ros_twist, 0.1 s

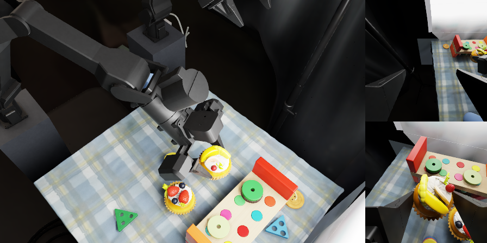R 497 5 112, 67 26 -70, 36 -93 0, 60. L 354 252 269, 75 1 -66, 1 -100 -1, 86. Camera 673 -241 673, -42 39 -82, 67 74 0

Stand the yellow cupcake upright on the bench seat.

right_twist: {linear: {x: 0.220, y: -0.081, z: 0.108}, angular: {x: -0.01, y: 0.00, z: -0.52}}
right_gripper: {position: 0.053}
left_twist: {linear: {x: 0.000, y: 0.000, z: 0.000}, angular: {x: 0.00, y: 0.00, z: 0.00}}
left_gripper: {position: 0.086}
